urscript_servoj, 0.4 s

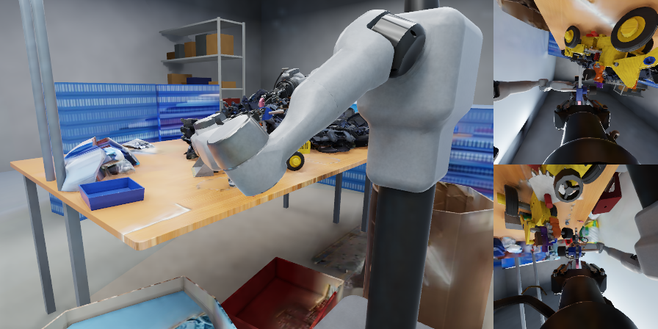R joints 34 43 -77 81 -93 1 68, 471 6 247, -21 95 -23, -97 -16 20, 25. L joints 35 -39 10 -98 107 2 -50, 461 23 228, 21 -95 22, 96 16 -22, 20. Camera -249 853 295, 67 -71 -23, -73 -68 0
servoj([0.5872, 0.7435, -1.3410, 1.4101, -1.6156, 0.0247, 1.1789]) # right
rq_move(184) # right
servoj([0.6090, -0.6771, 0.1825, -1.7075, 1.8625, 0.0401, -0.8813]) # left
rq_move(198) # left

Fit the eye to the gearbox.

servoj([0.5889, 0.7400, -1.3403, 1.4046, -1.6169, 0.0246, 1.1885]) # right
rq_move(181) # right
servoj([0.6105, -0.6761, 0.1842, -1.7047, 1.8629, 0.0378, -0.8806]) # left
rq_move(255) # left
